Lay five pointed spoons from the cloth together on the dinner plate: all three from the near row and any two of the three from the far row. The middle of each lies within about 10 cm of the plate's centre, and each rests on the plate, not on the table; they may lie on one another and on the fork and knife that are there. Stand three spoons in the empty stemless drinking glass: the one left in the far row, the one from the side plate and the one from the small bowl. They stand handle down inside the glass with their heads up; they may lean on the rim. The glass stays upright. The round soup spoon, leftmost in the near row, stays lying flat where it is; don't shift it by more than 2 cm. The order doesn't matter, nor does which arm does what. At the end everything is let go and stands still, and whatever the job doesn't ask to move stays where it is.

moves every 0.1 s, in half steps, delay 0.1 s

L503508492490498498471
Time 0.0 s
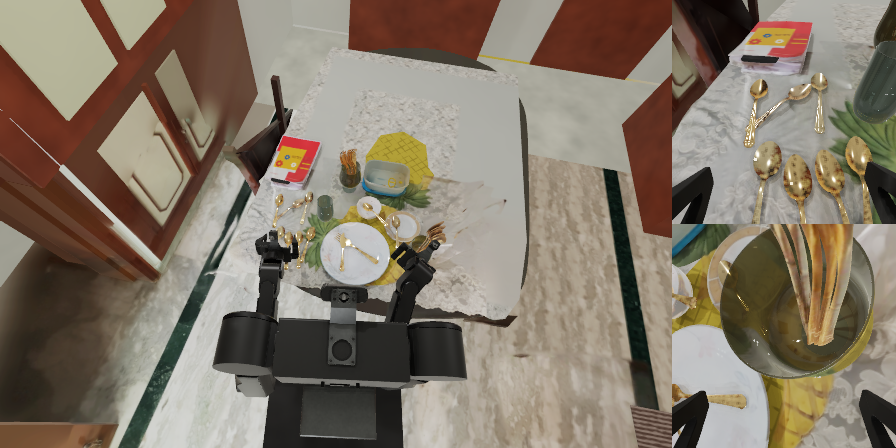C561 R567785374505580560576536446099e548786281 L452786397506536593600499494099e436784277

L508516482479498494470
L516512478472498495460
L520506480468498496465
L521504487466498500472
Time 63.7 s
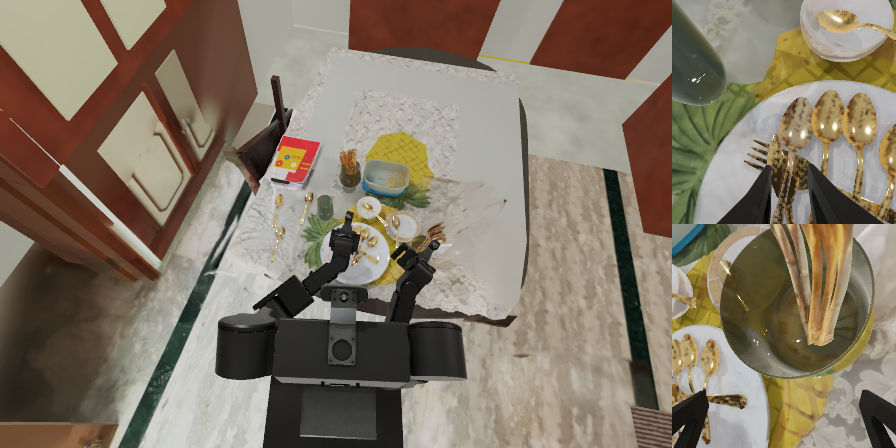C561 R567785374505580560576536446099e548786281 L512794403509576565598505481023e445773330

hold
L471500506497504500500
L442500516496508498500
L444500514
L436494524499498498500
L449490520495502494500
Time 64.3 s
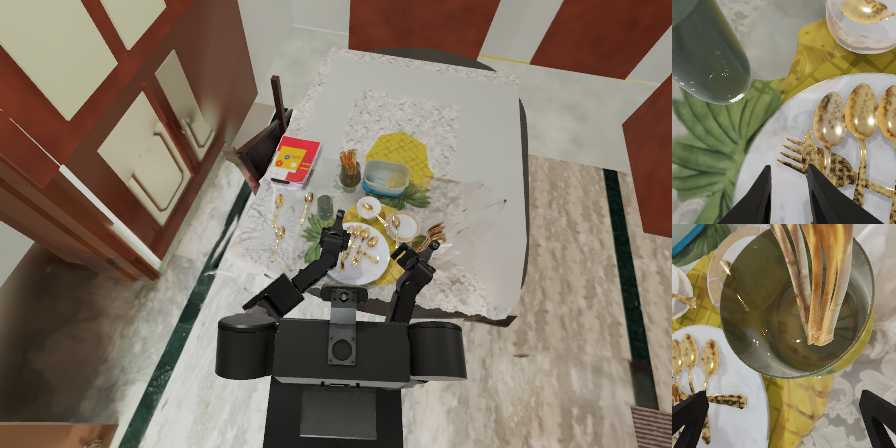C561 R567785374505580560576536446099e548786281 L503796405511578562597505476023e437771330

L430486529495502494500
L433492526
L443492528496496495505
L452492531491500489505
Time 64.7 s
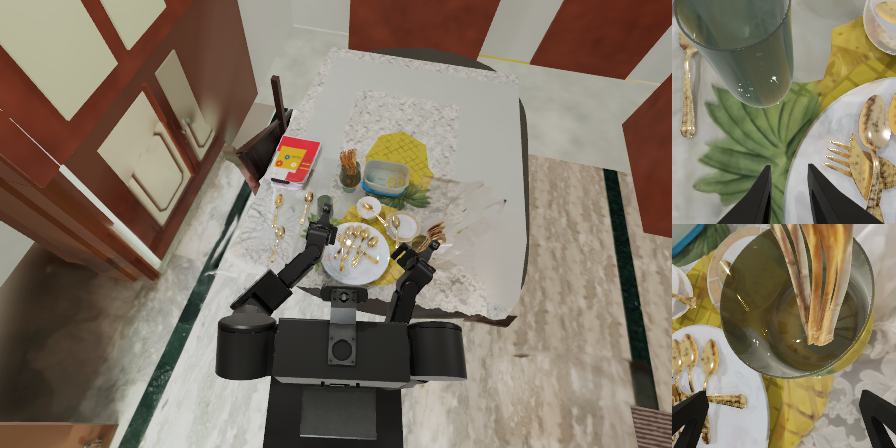C561 R567785374505580560576536446099e548786281 L493795409515580558597501475025e429769331

L433488545492496491500
L433490539496492498500
L445500537493492495500
L453504541490496488500
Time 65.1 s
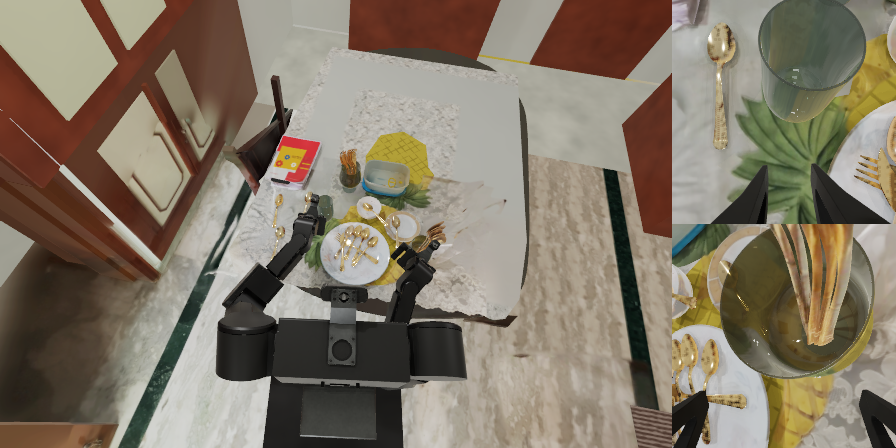C561 R567785374505580560576536446099e548786281 L484792415518581555597495475028e424765333

L438500556491492487500
L444496546495492494500e488488510
L453504546495494491500
L466512556493496482500
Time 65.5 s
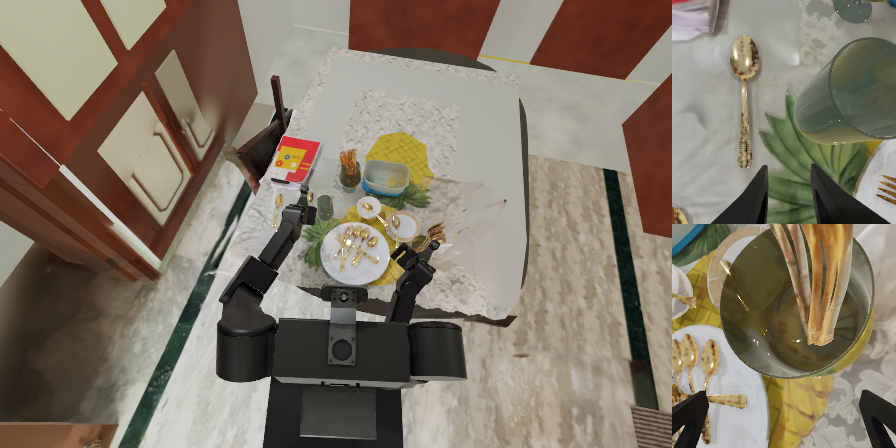C561 R567785374505580560576536446099e548786281 L477791424523582553597488477028e422762335

L458512565491494481500
L467504550495494488500
L479512537496496490500
L491518532497500487500
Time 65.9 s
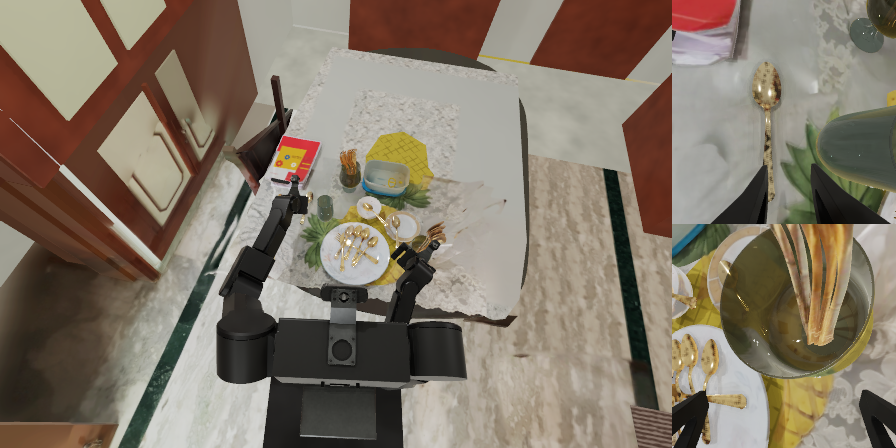C561 R567785374505580560576536446099e548786281 L471791435531580552595478478028e422758340

L488522532494498487500
L492508531495498488500
L497504521496498493500
L502512509
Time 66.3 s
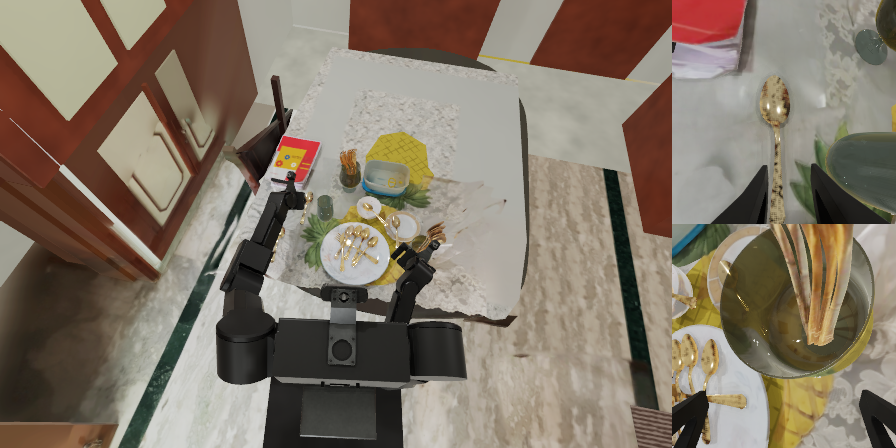C561 R567785374505580560576536446099e548786281 L469794440535579550594473479028e423756343

L508518503
L510520502
L510520502
L508516503
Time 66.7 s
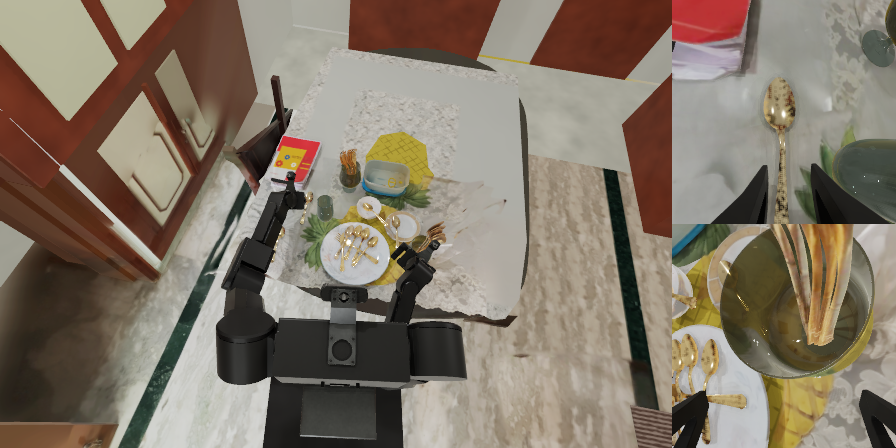C561 R567785374505580560576536446099e548786281 L469796441535579550594472479028e424756344

L510514502
L508510501
L508506501
L508502501
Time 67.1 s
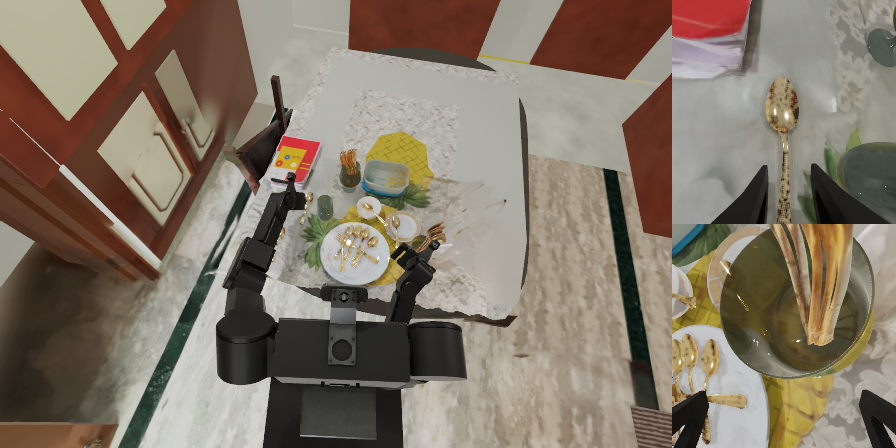C561 R567785374505580560576536446099e548786281 L469798442535579550594472480028e425756345

L510500499
L509500498
L509500498
L507500499
L504500499
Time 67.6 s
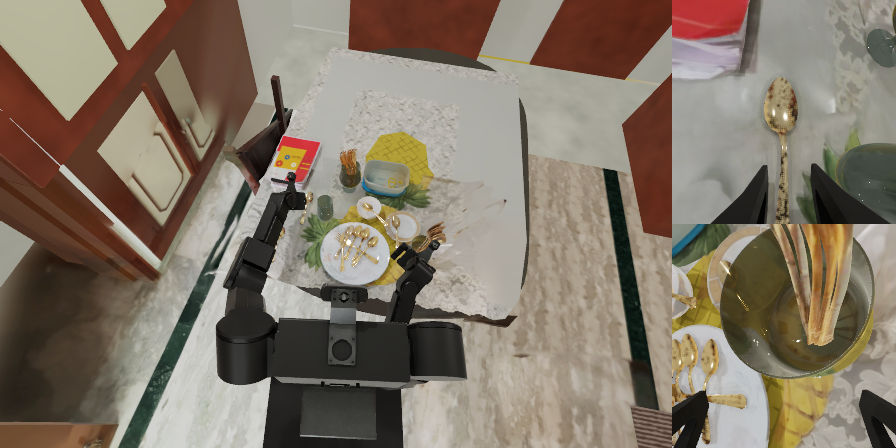C561 R567785374505580560576536446099e548786281 L470798442536579550593471479028e425755345

hold
hold
hold
L505522506
L509538511
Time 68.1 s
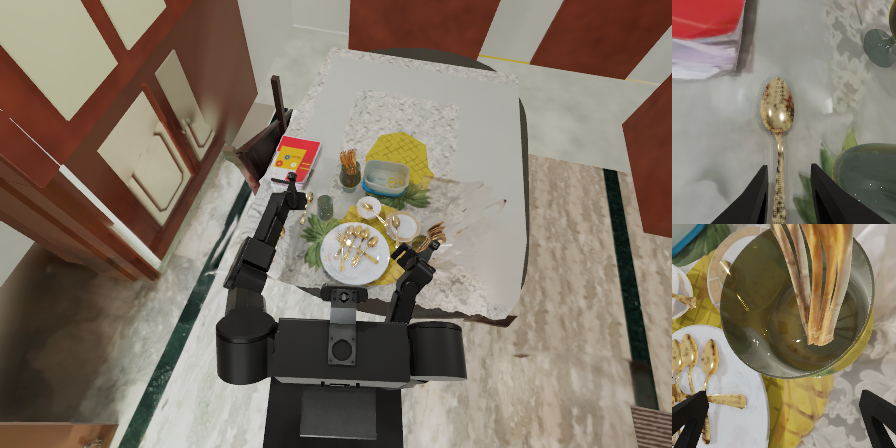C561 R567785374505580560576536446099e548786281 L470798442536579550593470479028e426755345

L509546508
L507538508
L501530507
L500516506
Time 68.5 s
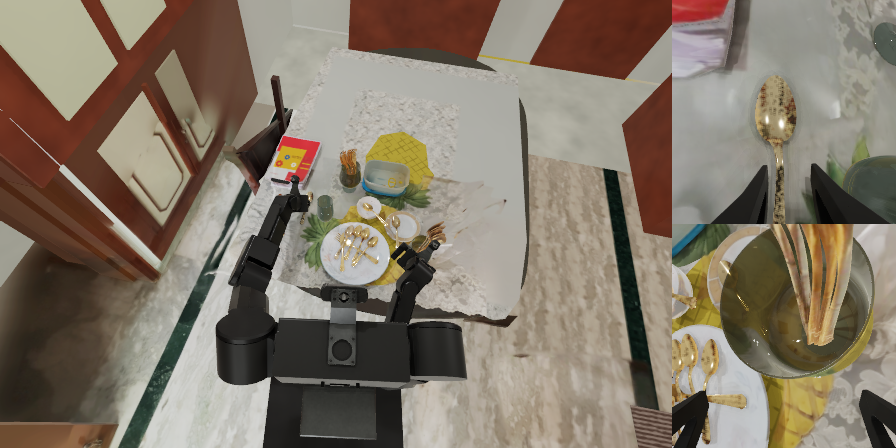C561 R567785374505580560576536446099e548786281 L473806444537578550593469479028e429755347

L498514504
L500512506
L501516504
L501512504
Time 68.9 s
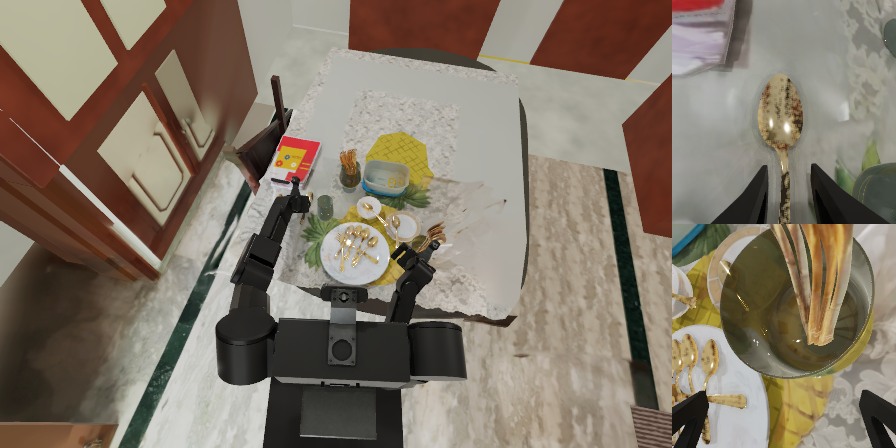C561 R567785374505580560576536446099e548786281 L473808445537578550593469480028e430754349

L500514503500502503500
L500514506
L498512504
L498506501
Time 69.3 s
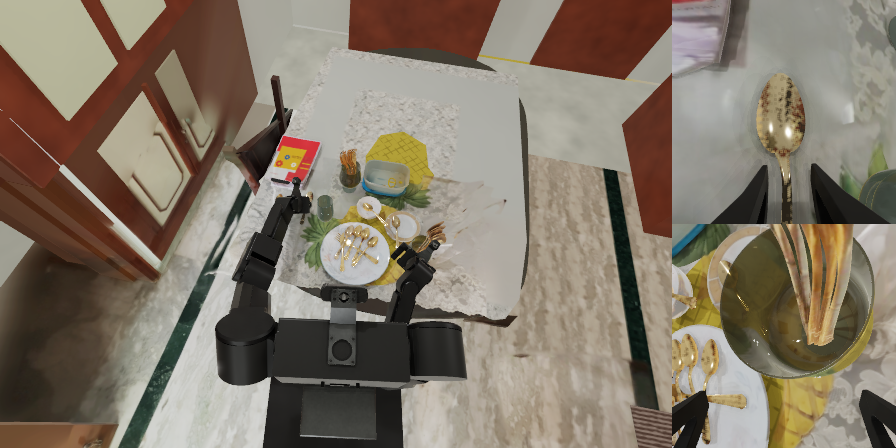C561 R567785374505580560576536446099e548786281 L474810446538578550593469479028e432753350

L499506498
L497504497
L497504497
L499504498
hold
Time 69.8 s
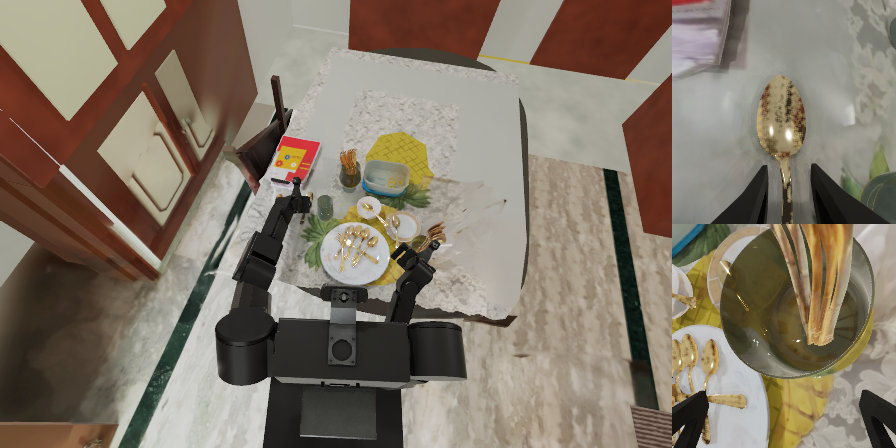C561 R567785374505580560576536446099e548786281 L474810446537578550593469479028e432753350

L499504498
L499504498
L499504498
hold
L499504498500500500473
L500504500500500500473
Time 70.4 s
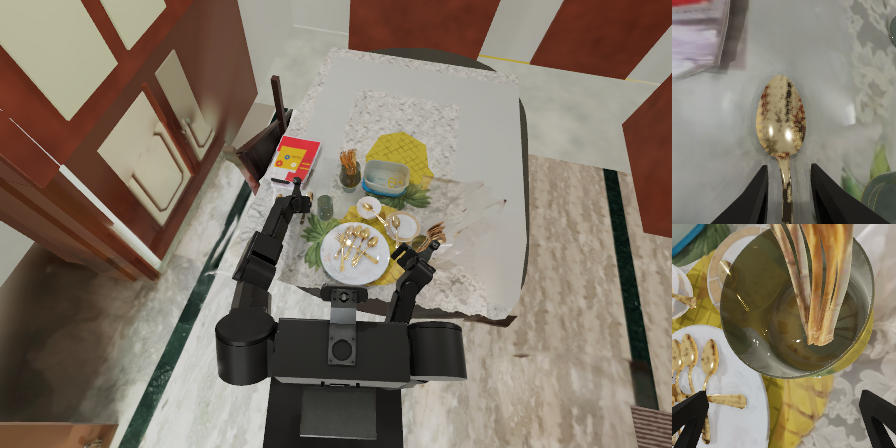C561 R567785374505580560576536446099e548786281 L474811446537579550593470479015e432753350

L500502500500500500486
L500500500500500500492
L495488497500500500492
L488472495500500500492
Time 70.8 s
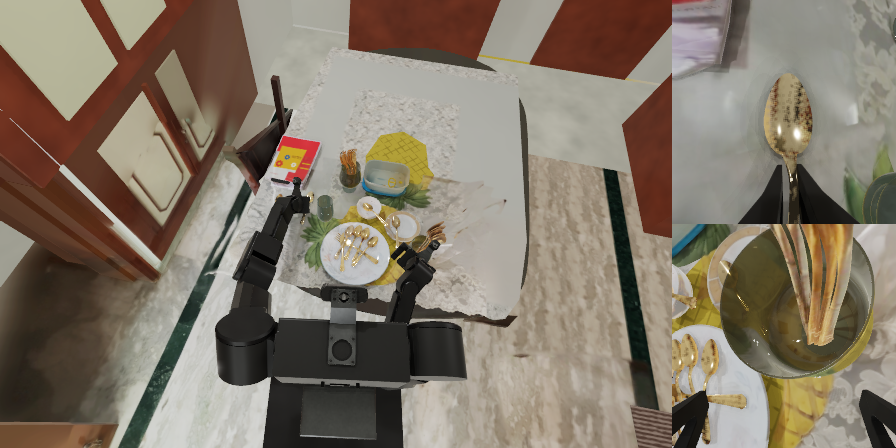C561 R567785374505580560576536446099e548786281 L474811445536579549593470479009e431753350

L485450495
L483438496
L483434502506500498492
L491436502507500496492
